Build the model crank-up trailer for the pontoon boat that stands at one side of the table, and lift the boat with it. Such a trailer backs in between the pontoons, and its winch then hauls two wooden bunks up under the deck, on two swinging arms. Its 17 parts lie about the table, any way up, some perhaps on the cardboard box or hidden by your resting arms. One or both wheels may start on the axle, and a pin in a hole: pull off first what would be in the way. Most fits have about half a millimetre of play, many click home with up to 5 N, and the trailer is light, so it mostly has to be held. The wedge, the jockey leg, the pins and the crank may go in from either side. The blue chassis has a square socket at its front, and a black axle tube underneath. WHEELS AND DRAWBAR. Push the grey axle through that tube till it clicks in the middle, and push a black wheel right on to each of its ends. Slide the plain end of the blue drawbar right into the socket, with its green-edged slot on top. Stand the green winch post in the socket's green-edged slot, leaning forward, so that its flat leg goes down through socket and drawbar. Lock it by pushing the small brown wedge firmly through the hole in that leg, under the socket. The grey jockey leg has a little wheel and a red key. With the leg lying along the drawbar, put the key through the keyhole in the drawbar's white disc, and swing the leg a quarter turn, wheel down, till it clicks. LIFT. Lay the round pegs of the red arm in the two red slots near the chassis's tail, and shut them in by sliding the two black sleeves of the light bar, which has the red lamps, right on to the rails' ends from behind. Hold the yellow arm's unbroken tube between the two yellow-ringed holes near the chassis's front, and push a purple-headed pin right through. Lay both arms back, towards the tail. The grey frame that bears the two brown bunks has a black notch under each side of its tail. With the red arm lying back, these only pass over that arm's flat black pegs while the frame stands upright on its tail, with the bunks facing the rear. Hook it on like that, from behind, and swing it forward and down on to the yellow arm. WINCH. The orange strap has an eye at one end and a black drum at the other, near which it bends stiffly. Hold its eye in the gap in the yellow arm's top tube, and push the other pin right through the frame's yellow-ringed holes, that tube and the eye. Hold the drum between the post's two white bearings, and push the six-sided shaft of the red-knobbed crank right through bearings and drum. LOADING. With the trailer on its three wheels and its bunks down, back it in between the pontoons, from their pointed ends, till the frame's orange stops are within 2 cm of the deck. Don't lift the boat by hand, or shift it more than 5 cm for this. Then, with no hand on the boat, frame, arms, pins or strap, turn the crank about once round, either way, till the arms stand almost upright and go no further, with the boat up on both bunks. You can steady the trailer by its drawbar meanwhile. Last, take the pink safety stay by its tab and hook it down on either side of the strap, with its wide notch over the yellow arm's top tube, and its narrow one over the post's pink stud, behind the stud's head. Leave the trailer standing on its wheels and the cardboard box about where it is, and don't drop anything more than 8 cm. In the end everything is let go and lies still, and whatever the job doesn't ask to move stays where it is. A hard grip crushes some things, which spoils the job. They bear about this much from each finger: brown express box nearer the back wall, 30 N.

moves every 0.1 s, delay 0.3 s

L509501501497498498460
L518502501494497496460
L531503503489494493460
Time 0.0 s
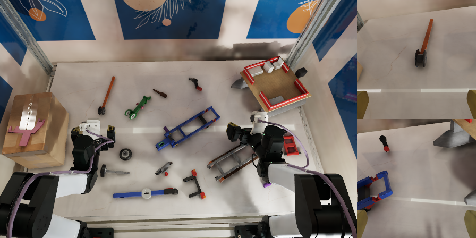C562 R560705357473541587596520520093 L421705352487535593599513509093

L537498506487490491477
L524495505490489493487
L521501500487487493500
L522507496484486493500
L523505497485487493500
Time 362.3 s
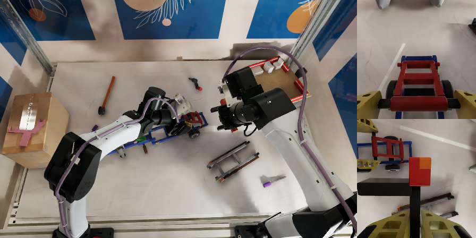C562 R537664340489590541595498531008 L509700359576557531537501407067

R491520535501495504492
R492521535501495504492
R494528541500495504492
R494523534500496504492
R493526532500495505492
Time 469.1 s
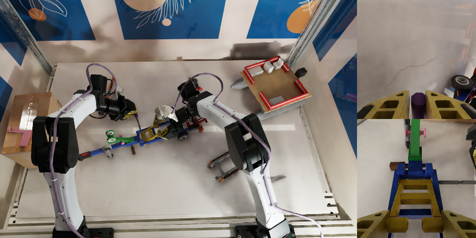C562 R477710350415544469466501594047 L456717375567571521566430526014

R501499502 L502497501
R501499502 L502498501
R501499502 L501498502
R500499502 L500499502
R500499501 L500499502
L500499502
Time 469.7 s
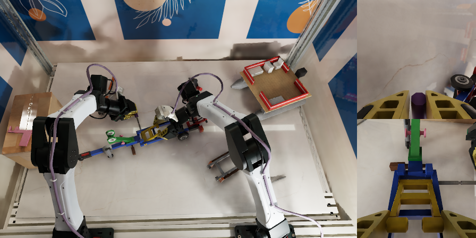C562 R477710350415544469466501594047 L456716374567571521566430525014

L500499502
L500499502
L499499502
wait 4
L500499498
L501499495
L502500492
L503500491501500501490
L504500490
L504500491
L505500489
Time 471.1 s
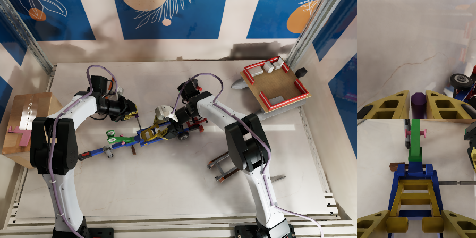C562 R477710350415544469466501594047 L457716373567570522566429525014

L507502487
L508502485
L508503484497502500490
L507502488
L505501493
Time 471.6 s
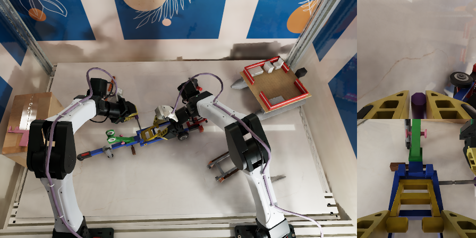C562 R477709350415543469466501594047 L457715372566570525566429523014

L504501494
L504501495
L504501494
L504501495
L504501495
L504501495
L503501496
L502501497
L501500498
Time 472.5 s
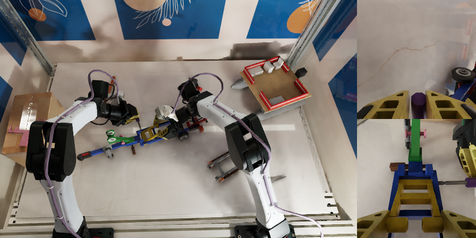C562 R478709350415543469467501594047 L458716369566571524567429524014

L501500498
L501500498
L501501498
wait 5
R500499503502501500490 L502501493
R500498505 L505502488497501499490
R501498506504501500490 L506502483496501499490
R501498509504502500490 L506503483496500499490
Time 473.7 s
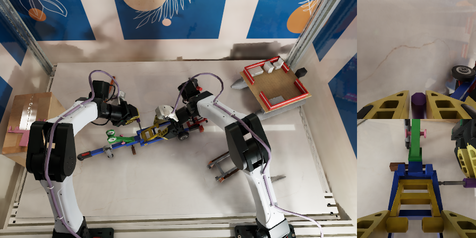C562 R478709350415543469467501594047 L459716368567571523567429523014

R501498508504502500490 L505502487497500499490
R500498508505501500490 L504502487
R500498507504501500490 L504502486
R500498507505501500490 L505502483497499500490
R499498507504501500490 L506503481496500500490
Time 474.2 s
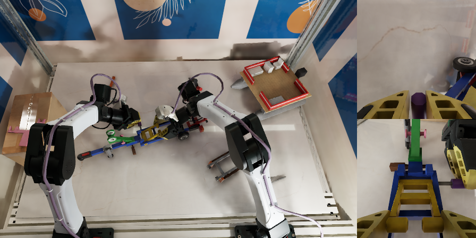C562 R478709350415543469467501594047 L460716364568570521567429523014

R500498508504502500490 L508503481496501500490
R500498509504502500490 L510504480495502499490
R500498510503503500490 L512504478495503499490
R501497510503503500490 L513504476494503499490
R501497511503503500490 L513504477494503499490
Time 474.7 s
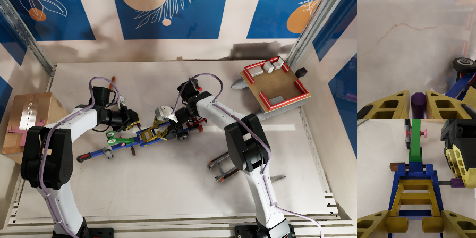C562 R477709349416543468465500594047 L460716363566571525567429523014

R501497511503503500490 L513504477493504498490
R501497512503503500490 L514504478493505498490
R501497512503504500490 L514504478493505498490
R501497512503504500490 L514504478493505498490
R501497512503504500490 L514504478493505498490
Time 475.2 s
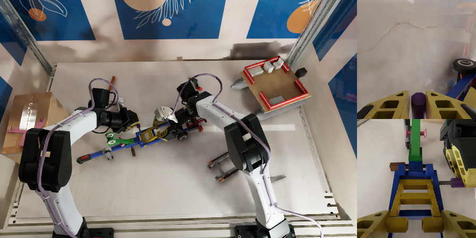C562 R477710348416543468464500593047 L459716362565571527567430524014

R501497512503504500490 L514504478493505498490
R501497512503504500490 L514504478493505498490
R501497512503504500490 L514504478493505498490
R501497512503504500490 L514504478493505498490
R501497512503504500490 L514504478493505497490
R501497512503504500490 L514504478493505497490
R501497512503504500490 L514504478493505497490
R501497512503504500490 L514504478493505497490
R501497512503504500490 L514504478493505497490
R500500500500500500490 L500500500500500500490
hold
hold
hold
hold
hold
hold
hold
hold
hold
hold
hold
L500500500
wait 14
L500500500500500500514
L500500500500500500509
L500500500500500500506
R500500498 L494499507502497501500
R500500498 L489499511504496502500
R500500498 L490499511504496502500
R501500498 L492499510504496502500
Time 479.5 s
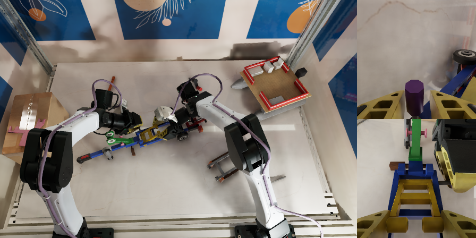C562 R477710349416544469465499594047 L462716359567571522567429524022

R501500498 L490500512501498501500
R500500498 L488500513499500500500
R500500498 L490501512496502499500
R500500498 L495505507492505498500
R500500498 L500509500489508497500
R500500498 L502510496488509496500
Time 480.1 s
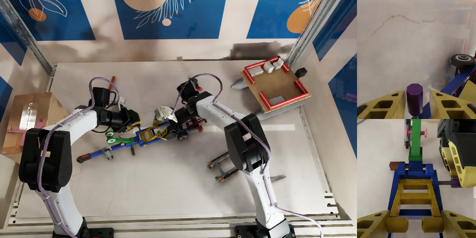C562 R477710349416544469465499594047 L460714362566571525567429523022

R500500498 L502509494487509495500
R500500498 L501509491486509495500
R500500498 L501511489484509495500
R500500498 L500512487483509495500
R500500498 L501512485483509495500
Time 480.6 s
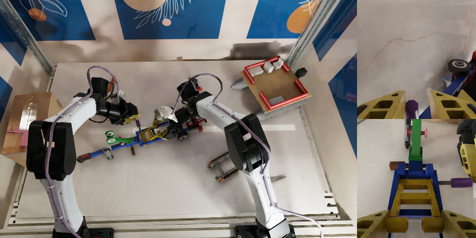C562 R477710349416544469465499594047 L458713368569571517567429522022

L500512484483508495500
L501511483485506496500
L501510483487504496500
L501510483489502497500
L501509486490501497500
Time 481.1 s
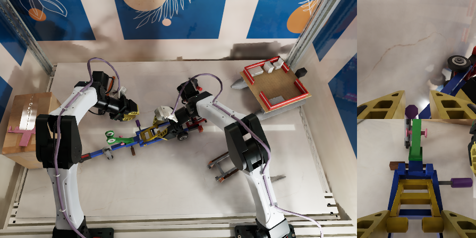C562 R477710349416544469465499594047 L458714370571570504568430521022

L501510488491501497478
L501509489492500497478
L501509491493500497494
L501505493495500498500
L501503495497500499500
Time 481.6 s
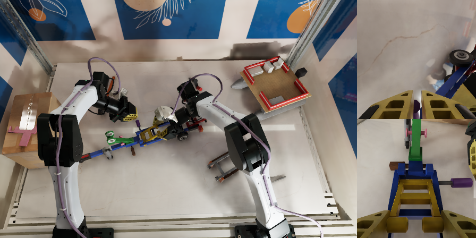C562 R477710349416544469465499594047 L458714368572569499567430523003

L501501497
hold
hold
hold
hold
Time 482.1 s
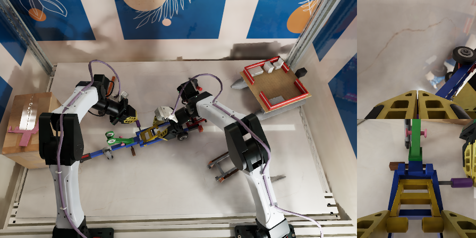C562 R477710349416543469465499594047 L458716366574567496566430527000

R500499501 L503501494499501500500
R500499502 L507501489
R500498503501500500490 L509501485498501500500
R500498505503500500490 L509497486
R499499505503501500490 L508490493
R499499506504501500490 L509485496504501500500
R499499507504501500490 L510481496504501499500
R499498508505501500490 L511481494504501499500
R499498507505501500490 L512481492504501499500
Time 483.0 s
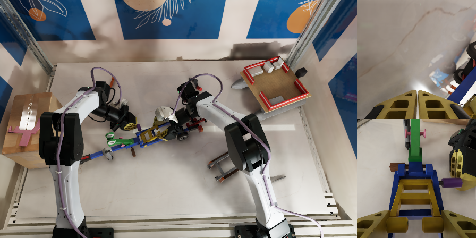C562 R477710348416543468465501593047 L458721360574567491566432532000

R499498507504501500490 L513482490503501499500
R499499507504501500490 L513482491503501500500
R499499507504501500490 L512482496504501500500
R499499507504501500490 L512482496503501500500
R499499506504501500490 L512483496502502500500
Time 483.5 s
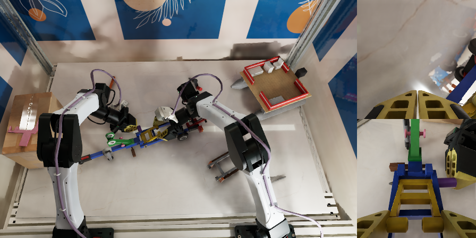C562 R477709348416543468465501594047 L458721358574567492566432531000

R499499506504501500490 L512483496502502500500
R499499506504501500490 L512483496503502500500
R499499506504500500490 L511484495
R499499506503500501490 L509488494
R499499506503500501490 L506496493497501499500
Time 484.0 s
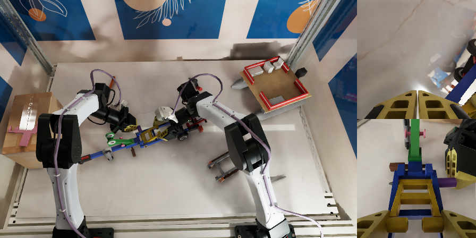C562 R477709348416543468465501594047 L459720359574567494566431531000

R499499505503500501490 L503503492495500499500
R499499505 L502504491494500499500
R499499505 L502504492495500499500
R499499505 L502504492495500499500
R499499505 L502504492495500499500
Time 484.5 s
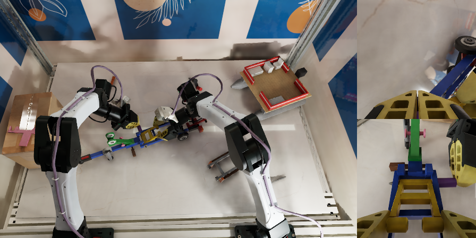C562 R477709348416544468465500594047 L461715360573568497567430526000

R499499505 L502504492495501499500
R499499505 L502504492495501499500
R499499505 L502504492496501499500
R499499505 L502504492496501499500
R499499504 L502504492495501499500
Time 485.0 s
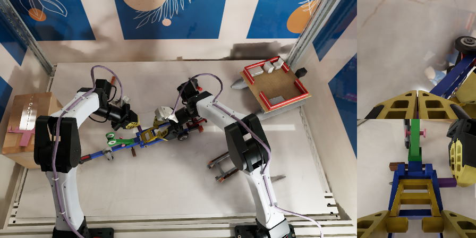C562 R477709348416544468465500593047 L461715360573568497567430526000

R499499502501500501490 L498503498497500500500
R499500499500500500490 L494501504499499500500
L489496506
L484491507
L479487507500499500500
L474487506
R500500497499499500514 L475492509
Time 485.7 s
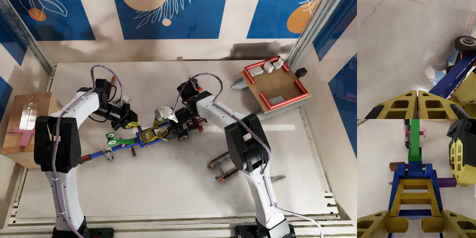C562 R477709348416544468464500593047 L461714360573568497566430526000

R501501495497499500512 L476495517507499503500
R501501493496499500510 L478497524510498503500
R501501489494498500500 L479500526511498503500
R501501488493498500500 L480501527512498503500
R501501488493498500500 L480502528512498503500
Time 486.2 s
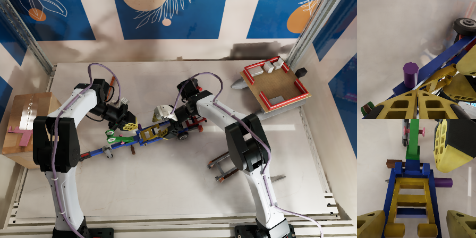C562 R477709351416546472466494594058 L460710354574566488565432532000

R501501489494498500500 L482504524511498503500
R501500490494499501500 L488507517508499503500
R506497494495499501500 L494510511505500503500
R511495498496499501500 L498509508504500503500
R513494500497499500500 L499506506503500502500
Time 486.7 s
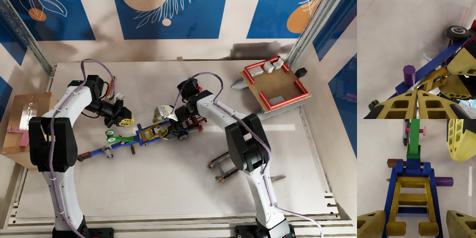C562 R477709351416546471465495594058 L456708359575566494565430529000

R512493503 L500502504
R510492504
R508494502
R507494502 L501499498
R507493503 L501500498
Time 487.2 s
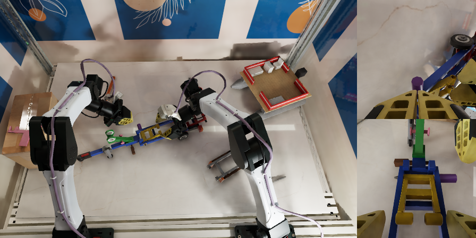C562 R481708350416545469465499593058 L455710361573568497567430526000

R508493504 L501500498
R507495503 L501500498
R504497502
R502497501
R500498501
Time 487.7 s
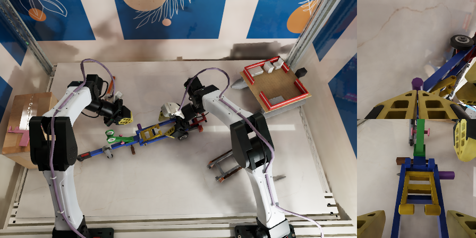C562 R484706351416545469464499593058 L455710362573568497567430526000

R500498501
R500498501
hold
hold
hold
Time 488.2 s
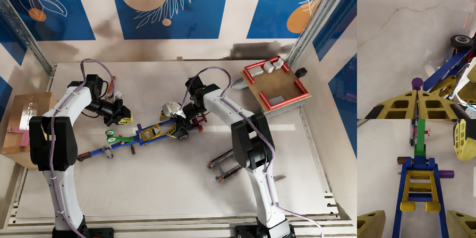C562 R484705351416545468464499593058 L455710362573568497567430526000

hold
hold
hold
hold
hold
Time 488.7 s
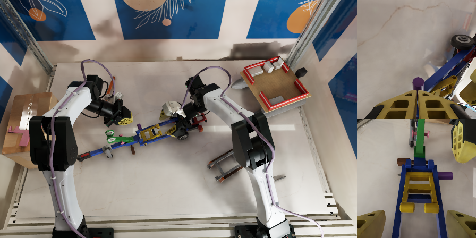C562 R484705351416544468464499593058 L455710361573568497567430527000

R508497502499501500500 L496491500501501500500
R516492504499502500500 L491483501503501501500
R528488504498508497500 L503475500508505503500
R537484502497512495500 L513467500514508505500
R542480497497515494500 L522463500518511507540
R542474499499517493500 L529460500522513508540
R535477502501515493500 L528467501521512507540
R535482503501516491500 L527475503521512507540
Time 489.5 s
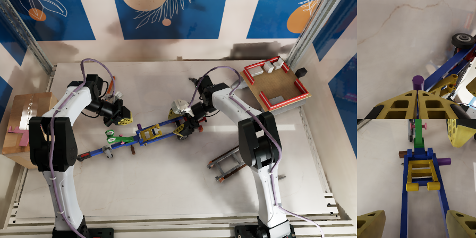C562 R494704352415544472471505596058 L455709361571570497569431523007

R537487502499517490500 L526481503520511508540
R536491500498516490500 L523483503519510508526
R538488501499517490500 L527481502521511507510
R540487501499517490500 L530479502523512507500
R537489499499516490500 L527479503522511506500
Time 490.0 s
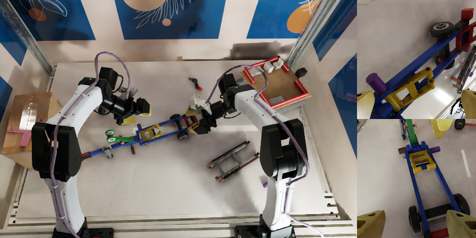C562 R509696351414549486490511599058 L467701359565576499576435501085

R539489500498516490500 L531479503523511506500
R541490497496517489500 L533479502523511506500
R538493495495516490500 L530480503522510505500
R540492492494517489500 L534479501524511504500
R541491491493517489500 L536479501525511504500
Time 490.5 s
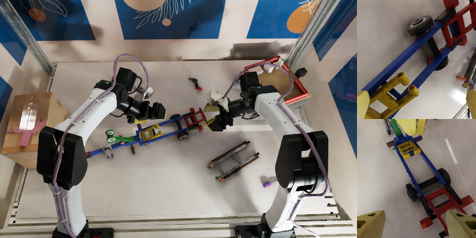C562 R523689353416554502510513599058 L480699356560580502579442481092

R538493491493516490500 L534479502524510504500
R539493491493517490500 L537478501524510503500
R539493491493517490500 L538479500524510502500
R539492491493516490500 L537479499524509502500
R540491491493517489500 L540478497525510501500
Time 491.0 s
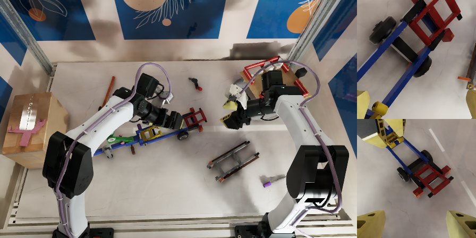C562 R538684354422561515530516594058 L494699351555583507578452460092

R540489493494517489500 L541478495525509500500
R540485495495517489500 L541478495525509499500
R538483496497516489500 L541479494524509499500
R536484495497515490500 L541479494524508498500
R534486494496514490500 L541480493523508498500
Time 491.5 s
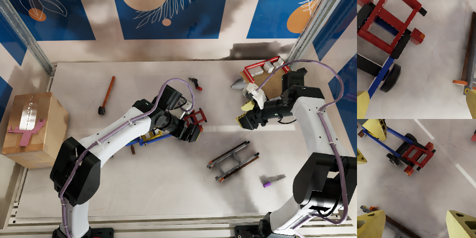C562 R553682352430568523549521585058 L509700344552584513573464442092

R530487494497512491500 L540484491522507498500
R526489495498511491500 L540486490521507497500
R522490494498510492500 L539490489521507497500
R515491495499507493500 L537495488519506498500
R511491496500505493500 L537499488518506498500
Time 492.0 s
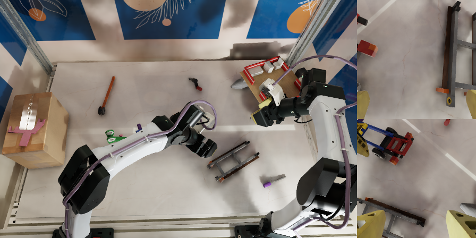C562 R565677352439573531563521575058 L523701334552583520565476428092

R507493497501504494500 L536504488517506499500
R506494497501504494500 L526505496514503499500
R506494497501504494500 L521512498512502500500
R506494497501503494500 L517513499511501500500
R504495498501502495500 L518512499511502500500
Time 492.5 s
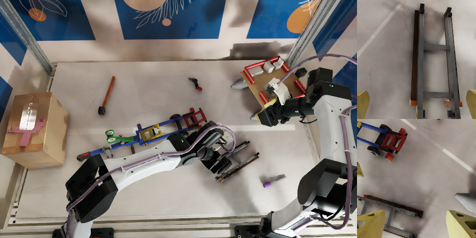C562 R568676352442575531566522572058 L536702323555580525556487419092

R503497499501502497500 L519511497510502500500
L517507499509502499500
L514506503508501499500
L512505505508501499500
L511506505508500499500
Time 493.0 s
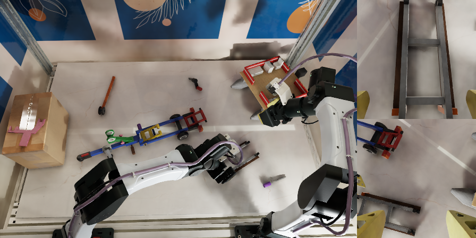C562 R570674351446577534570518570058 L540709319553581527554493416092

L511506504507501499500
L511506503507501499500
L511506503507501499500
L510505504507500499500
L510503505506500499500
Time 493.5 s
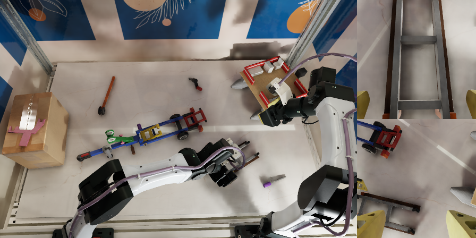C562 R570674351447578534570518569058 L541712317552581527553495415092

L509501506506500498500
L509499507506500498500
L509497507506500498500
L509497507506500498500
L508497506506500498500
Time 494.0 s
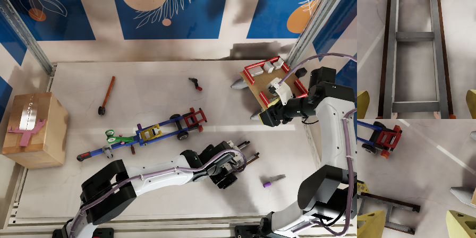C562 R570674351447578534570518569058 L541714316551582527552496415092

L507496504504500498500
L506495503503500498500
L503496502
L502497502
L501498501
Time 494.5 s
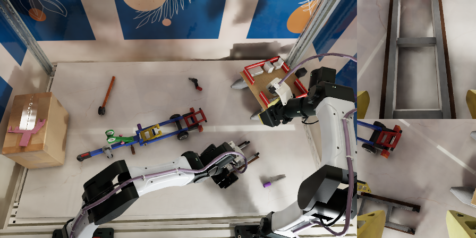C562 R570675351447578534570518569058 L543714317551580531552499415092

hold
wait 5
L505505503
L508511505
L507511505
L505512505
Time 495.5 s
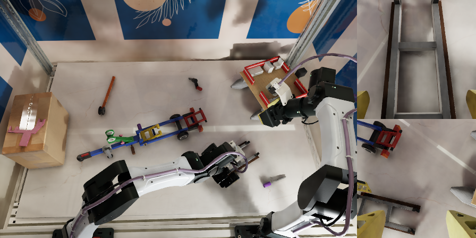C562 R570675351447578534570518569058 L544713318552579532552500415092

L506509505
L507507507
L507507507
L504506505
L503505505
